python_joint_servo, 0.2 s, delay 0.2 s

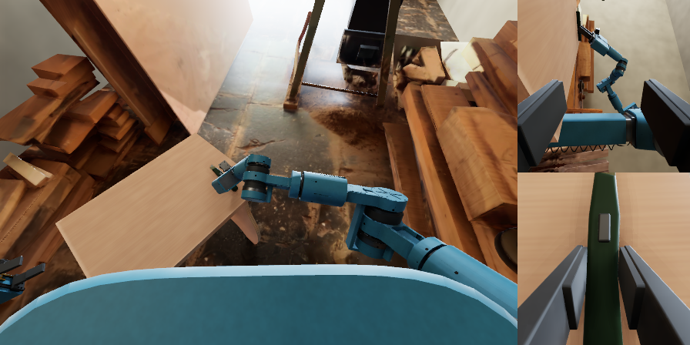R joints 148 -107 8 65 34 -64 -140, 516 111 606, 41 39 -82, 69 -72 0, 21. L joints -62 -53 52 -68 -137 111 13, 215 582 671, 43 -90 9, 2 11 99, 54. Torso joints 16. Base. Camera 65 -1 1262, 59 -1 -81, -2 -100 -1
right.servo_j([2.583, -1.864, 0.133, 1.140, 0.589, -1.117, -2.436])
right.gripper.move(0.021)
left.servo_j([-1.081, -0.924, 0.907, -1.183, -2.394, 1.932, 0.235])
left.gripper.move(0.054)
torso.move(0.016)
base.move(0.000, 0.000, 0.000)

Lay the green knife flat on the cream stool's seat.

right.servo_j([2.579, -1.864, 0.128, 1.132, 0.585, -1.107, -2.436])
right.gripper.move(0.000)
